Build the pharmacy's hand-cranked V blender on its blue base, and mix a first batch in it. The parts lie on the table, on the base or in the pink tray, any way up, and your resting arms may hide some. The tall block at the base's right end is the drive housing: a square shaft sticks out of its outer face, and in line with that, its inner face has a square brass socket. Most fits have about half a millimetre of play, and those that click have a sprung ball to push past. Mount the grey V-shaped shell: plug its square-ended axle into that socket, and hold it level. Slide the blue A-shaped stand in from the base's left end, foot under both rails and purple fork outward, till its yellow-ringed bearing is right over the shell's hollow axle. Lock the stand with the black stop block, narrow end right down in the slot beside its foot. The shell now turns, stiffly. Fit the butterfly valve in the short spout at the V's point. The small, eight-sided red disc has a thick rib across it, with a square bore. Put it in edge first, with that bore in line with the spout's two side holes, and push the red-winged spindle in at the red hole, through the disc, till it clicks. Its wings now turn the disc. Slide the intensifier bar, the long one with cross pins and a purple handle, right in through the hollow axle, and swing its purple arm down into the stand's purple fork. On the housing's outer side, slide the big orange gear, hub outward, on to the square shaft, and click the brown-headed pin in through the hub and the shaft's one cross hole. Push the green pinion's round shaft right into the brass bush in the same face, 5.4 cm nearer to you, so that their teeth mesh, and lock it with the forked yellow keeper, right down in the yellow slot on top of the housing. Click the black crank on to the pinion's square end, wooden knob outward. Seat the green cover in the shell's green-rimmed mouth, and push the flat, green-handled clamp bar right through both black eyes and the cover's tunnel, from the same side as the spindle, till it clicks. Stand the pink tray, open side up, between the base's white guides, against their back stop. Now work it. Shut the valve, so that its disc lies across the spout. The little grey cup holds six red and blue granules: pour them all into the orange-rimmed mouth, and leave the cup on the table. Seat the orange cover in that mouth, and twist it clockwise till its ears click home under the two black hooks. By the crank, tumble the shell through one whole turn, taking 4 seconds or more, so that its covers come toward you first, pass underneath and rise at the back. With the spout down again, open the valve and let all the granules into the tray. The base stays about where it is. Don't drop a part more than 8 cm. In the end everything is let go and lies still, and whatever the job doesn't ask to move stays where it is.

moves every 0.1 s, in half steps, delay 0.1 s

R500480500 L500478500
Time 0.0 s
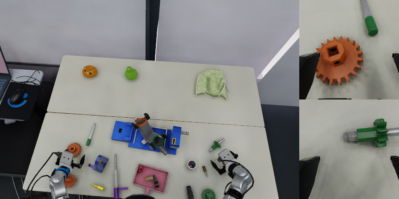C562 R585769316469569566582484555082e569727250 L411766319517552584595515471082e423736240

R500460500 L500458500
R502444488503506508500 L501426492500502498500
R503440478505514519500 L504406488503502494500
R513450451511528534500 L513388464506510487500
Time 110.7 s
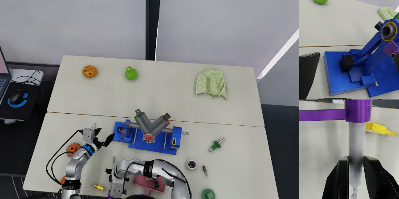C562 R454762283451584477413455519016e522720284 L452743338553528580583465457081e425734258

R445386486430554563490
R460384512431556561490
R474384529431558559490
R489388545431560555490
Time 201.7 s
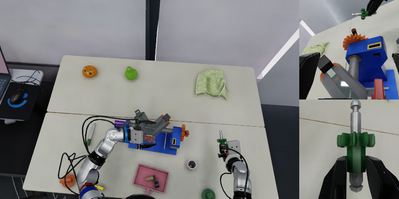C562 R584745323482557580596493526020e576708244 L508718326596523513500548412081e440722284

R455458487502416448490
R454462485502416448490
R446474484500416447490
R442480483500418447490
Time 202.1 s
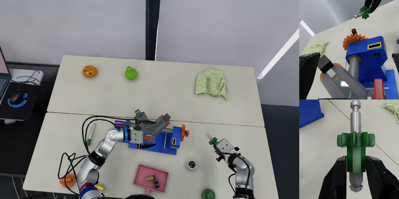C562 R573739321462565565565469569020e576705247 L508718326596523513500548412081e440722284

R437492487499428453490
R435504489500438460490
R436512493500454472490
R442516496501466480490
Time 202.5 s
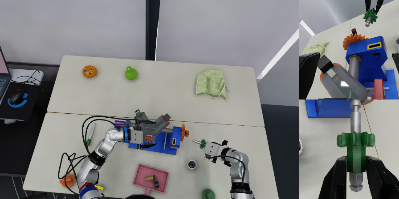C562 R561739320457576548525459587020e575705250 L508718326596523513500548412081e440722284

R454516499502480488490
R465512503503488492490
R481502505505496497490
R491494505
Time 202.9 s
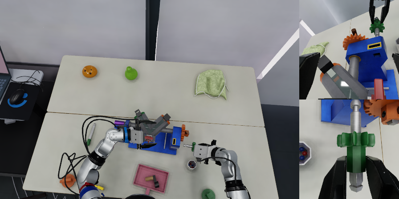C562 R554744319457579543514459590020e575707252 L508718326596523513500548412081e440722284

R499486506
R501486504
R503486505
R503486505
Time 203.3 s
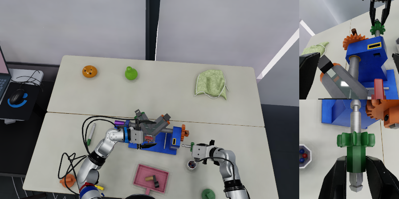C562 R554744319457579544514458590020e575707252 L508718326596523513500548412081e440722284

R503488505
R502490502
R500494502
R500496500
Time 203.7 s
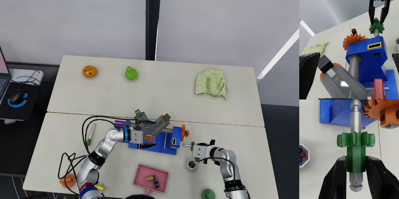C562 R554743320457578545514457589020e575707252 L508718326596523513500548412081e440722284

hold
hold
hold
hold
hold
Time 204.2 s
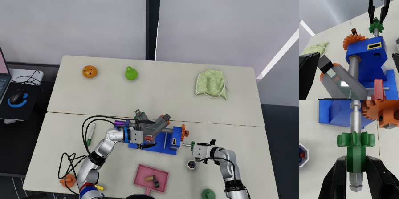C562 R554742320457578545514457589020e575706252 L508718326596523513500548412081e440722284

R498500500498500500490
R498500502
R494500501
R492502501
R488504500
R486502502
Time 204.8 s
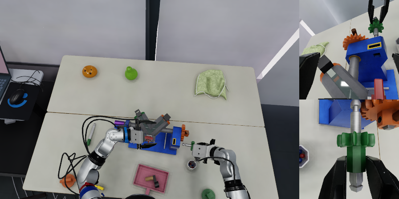C562 R553742320457579545515457589020e575706252 L508718326596523513500548412081e440722284

R483502504
R485502504
R484504502
R484504502
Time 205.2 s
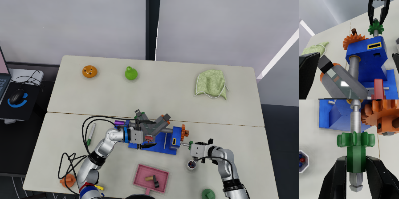C562 R551742320457578545515457589020e575707253 L508718326596523513500548412081e440722284

R481502503498498500490
R479502503
R477500503
R479500503
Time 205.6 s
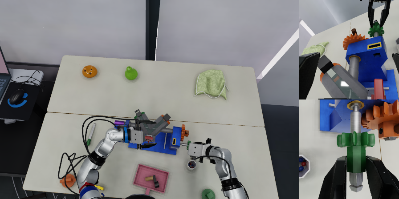C562 R549742321457579544516459590020e574707254 L508718326596523513500548412081e440722284

R477500503
R475500503
R479500503
R479500503
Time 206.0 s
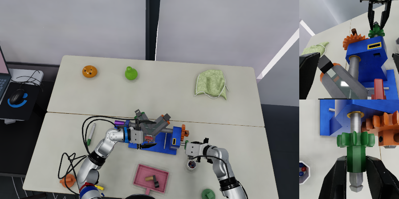C562 R546742321457579544516459590020e574707254 L508718326596523513500548412081e440722284

R477500503
R479500503
R475500504
R469500506504494503490
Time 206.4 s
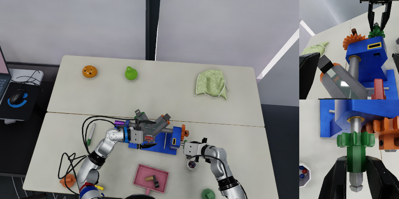C562 R545742321458580543516460590020e574707255 L508718326596523513500548412081e440722284

R469500506504494503490
R480500501
R486500502
R486498500
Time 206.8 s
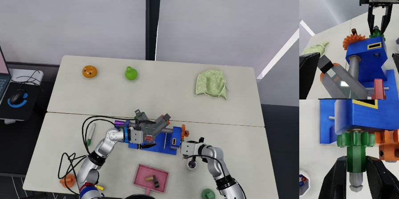C562 R542742322457579544516459590020e573708256 L508718326596523513500548412081e440722284

R488498500502494500490
R488498500502494500490
R488496500502494500490
R488498500502494500490
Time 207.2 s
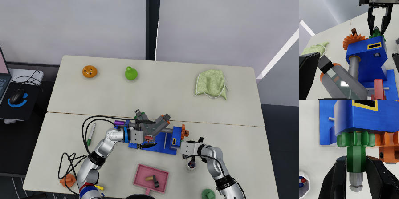C562 R542742322457579544516459590020e573708256 L508718326596523513500548412081e440722284

R488498498502494500490
R488498498502494500490
R490496501502494500490
R490498499502494500490
R490498499
R492496501
R492498499
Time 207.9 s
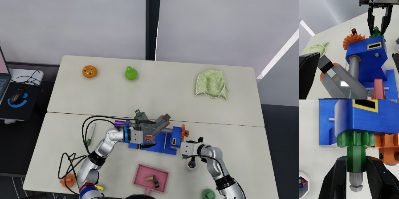C562 R541742322457579544515458590020e573708257 L508718326596523513500548412081e439722284

R496498499500498500516 L481500491499500506500
R500500500500500500516 L464500483496500512500
R502500500500500500513 L436514465491502519460
R516506502498508500500 L424528451488506525460
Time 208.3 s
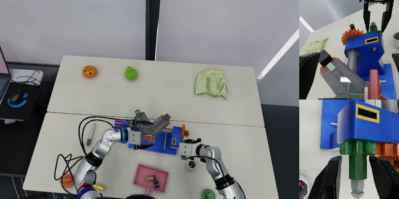C562 R539741322454578543512457590034e573708256 L503719324595530513498547412069e434720281

R525488492498508500500 L404546438486508530460
R537470483498510498500 L397552429485508532476
R514442486508504503500 L390560425485508534489
R483426493517496510500 L390560423487510534500
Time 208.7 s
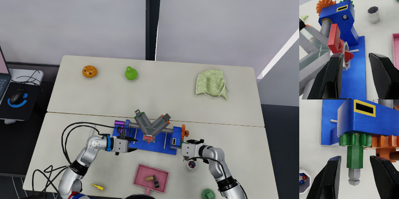C562 R541734319453576545512455588034e574705253 L481731311585553506485534407026e422716269

R466426499531494521500 L391562428487512533500
R467428503543500524500 L391562432487512533500
R486446502545508523540 L390564434489510533500
R501454504544512520540 L388566437491508533500
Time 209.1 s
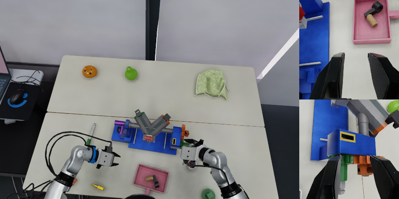C562 R535725319444560558516440578047e575703248 L463743299573568496475521405026e416711258

R516478504532514515535 L393566442491508531500
R517490507527514510516 L396564449493508531500
R515496506516510504506 L405562456494506529500
R515498508508508499500 L413560459494506527500
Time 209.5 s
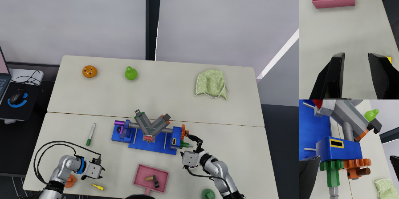C562 R536723318443545569526431567081e576703242 L446755288560579488468510406026e414707251

R515500508503506496500 L428556465495504523500
R517506507499508496500 L436556467493504521500e500502498
R517510507499508496500 L450550470491502517500e500506502
R517510507499508496500 L459546474492500513500
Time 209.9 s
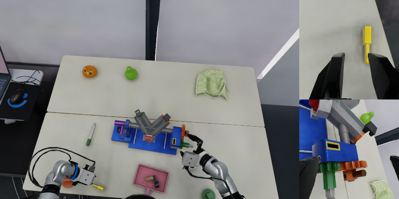C562 R536722319443544570526429566081e576703241 L436763284551585485464505407026e414708250

R516508504498506498500 L475532480493498507500
R510508501 L484518488495498505500
R506504501 L489508492495498503500
L489506490495498503500
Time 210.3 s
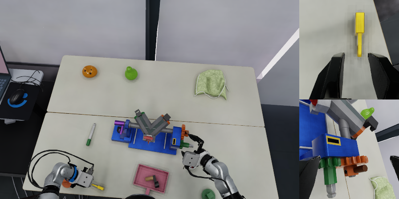C562 R538723319445545570526429566081e576703241 L434766283549586484464503407026e414709250

L491504491
L491504491
L493504495
L494502497
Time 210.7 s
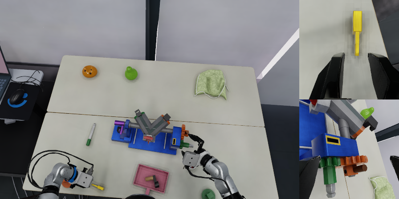C562 R538723319445545571526429566081e576703241 L434766282549586483464502407026e414709250

L496502497
hold
hold
L509518495
L518536490
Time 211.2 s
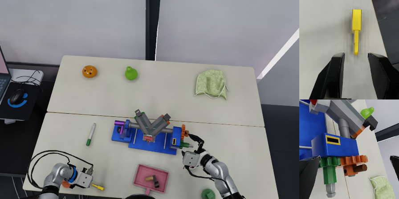C562 R538723319445545571526429566081e576703241 L433767282548586483465501406026e414710250

L522542491
L522538491
L517530494
L515524496
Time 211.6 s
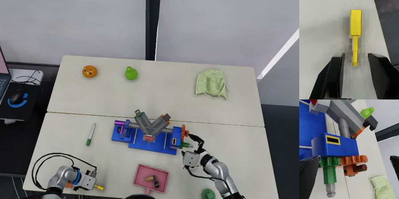C562 R538723319445545571526429566081e576703241 L436774280548586483465500406026e414713249

L510514499500502500474
L506506501500502500474
L504500503500502500487
hold
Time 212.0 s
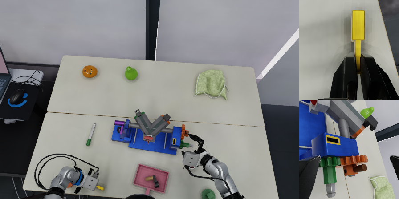C562 R538723319445545571526429566081e576703241 L437776280547586483465501406005e414714249

L504500501
L504500501
L504500501
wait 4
R489498490496496516500 L502480500
R479496481491490533500 L504460501
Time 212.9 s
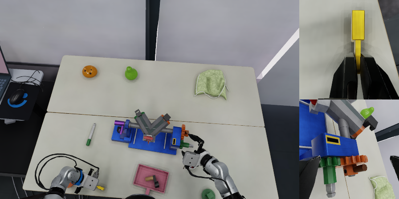C562 R538723319445545570527430566081e576704241 L437775280547587482464500407005e414713250

R462490468483484558500 L531440509493494491497
R453482461481480574500 L558432517489490480497
R448478454477478586460 L588424521480488471497
R444478452477476592460 L598416520474486468497
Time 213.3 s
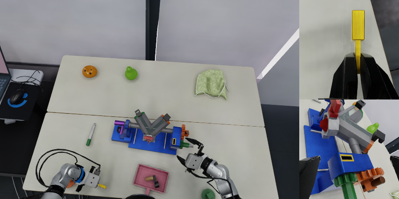C562 R532723313425526561544452576069e575712239 L445765282554582479467498406005e414709251

R443476449476474594460 L607412517471486465497
R443480447474474593477 L605416511467486465497
R445482448472474593489 L604418511467486465497
R443480445474472593500 L604418511467486465497
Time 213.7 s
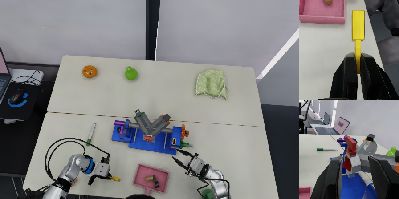C562 R523720306414488550551490585027e571725236 L464749287571566473472491404005e416711257

R447480448477472588500 L604416511464486467497
R451482448478472582500 L605412515465486465497e524514556
R456486455482476570500 L599418514466486467497e528512557
R459486460483478562500 L591424513468488469497
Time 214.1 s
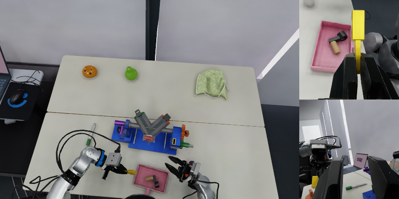C562 R515718299423454544538523590027e564736233 L482734290584545469476479405005e420715266

R467486465489482549500 L583432512471490474497
R472488470490484541500 L575436515475490476497
R479490477494488525500 L561446513479490481497
R484492484498490516500 L553450512481492481497
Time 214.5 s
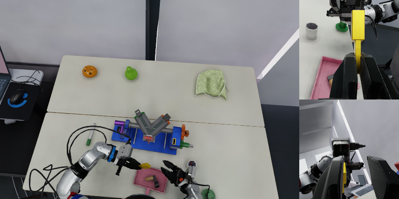C562 R512717296433440543526535590027e558741231 L496724293591528469478469408005e425717274

R488492486501492508500 L541458510486494484497
R490492488501494508500 L533462509490496486497
R492492489499494508500 L519474507495496491497
R492492489499494506500 L510482503499498494497
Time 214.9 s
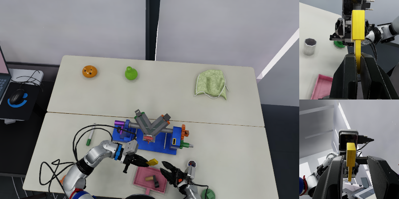C562 R511717295433439543525536590027e558741231 L502720294593520470479463409005e429718277

R493492491499494504500 L504486501
R495496495 L502486500
R496500497 L502486500
L502488498
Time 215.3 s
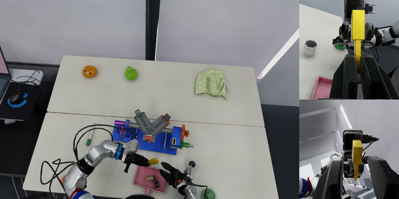C562 R510716294433438541522536590027e557741231 L502719294594519471479463409005e429718278

L502490500
L502492500
L502496500
hold
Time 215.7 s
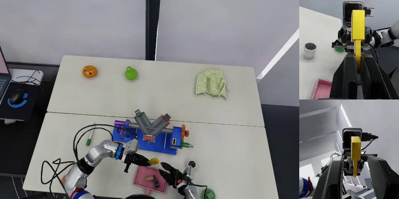C562 R510716294433438541522537590027e558741231 L502718294594518470478464409005e429718278

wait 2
R493490507501498496505
R484482514501494492505
R486486512499494494500
R495496507
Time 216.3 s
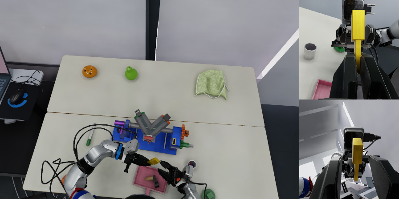C562 R508714295430439538520535592031e558741233 L502718294594518471478464409005e429718278

R501500504
hold
hold
hold
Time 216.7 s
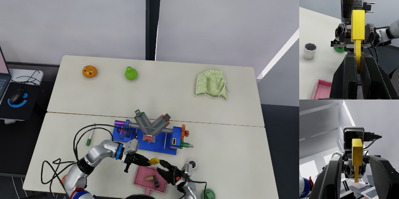C562 R508714295430440539520536591031e558741234 L502718294594518471478464409005e429718278

R488490510502504500500
R473478518502504502500
R467474519
R465480515
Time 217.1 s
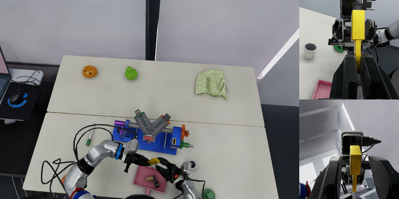C562 R505710298432438540521536591031e557742237 L502718294594518471478464409005e429718278

R474486510
R479488507
R487494504500500498469
R492498501500500500469
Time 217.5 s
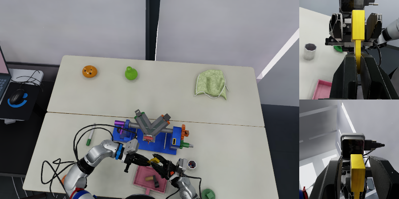C562 R502708300432438540521536591019e556743240 L502718294594518471478464409005e429718278

R494502499500500500482
R494502499500500500489
R494502497500498498489
R496502497500498498489
